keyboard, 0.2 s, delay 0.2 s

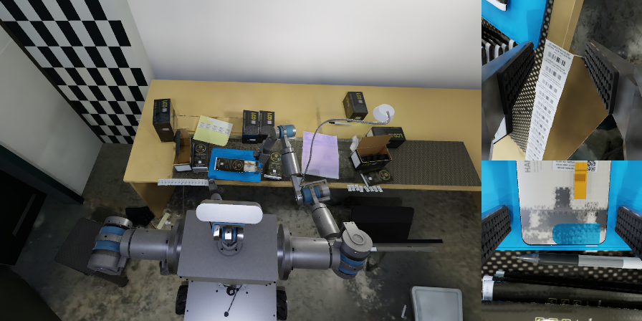R 115 1298 661, -17 99 1, 8 0 100, 82. L -137 1278 537, -18 77 61, 22 63 -74, 42. Camera 1307, 2 88 48, 100 -2 0

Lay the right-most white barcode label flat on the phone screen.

R> z2 L> a1 x1
